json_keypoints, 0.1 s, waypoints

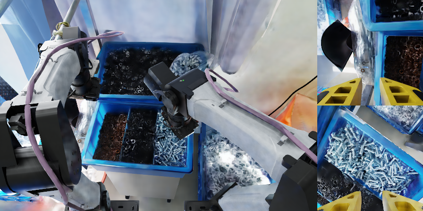R 223 -51 144, 27 -9 -96, -83 -53 -18, 21. L 320 234 144, 22 15 -96, -5 -99 -16, 19. Camera -87 9 710, 55 0 -83, 0 -100 0
{"right": {"points": [191.1, -40.3, 258.9, 240.0, -40.0, 147.4, 205.7, -61.9, 140.0]}, "left": {"points": [292.9, 216.8, 260.0, 318.9, 215.0, 141.2, 320.7, 253.8, 147.5]}}

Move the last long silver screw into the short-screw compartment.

{"right": {"points": [193.5, -39.9, 262.0, 242.6, -38.1, 150.5, 207.2, -60.2, 142.7]}, "left": {"points": [293.0, 215.0, 259.9, 318.7, 215.2, 141.1, 320.3, 253.5, 147.9]}}
